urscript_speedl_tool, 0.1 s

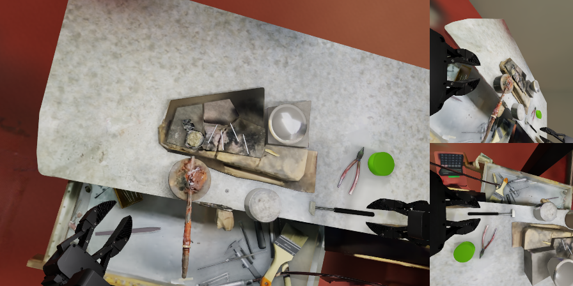R 527 690 -98, -26 97 2, 12 1 99, 31. L -65 675 -78, 45 64 63, 66 24 -71, 37. Camera 743, 19 98 10, 98 -20 0

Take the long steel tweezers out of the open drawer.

speedl(in_tool([-0.008, -0.009, 0.021, 0.04, 0.00, 0.01]), a=5) # right
rq_move(178) # right
speedl(in_tool([-0.129, 0.124, 0.109, -0.50, -0.37, 0.42]), a=5) # left
rq_move(178) # left
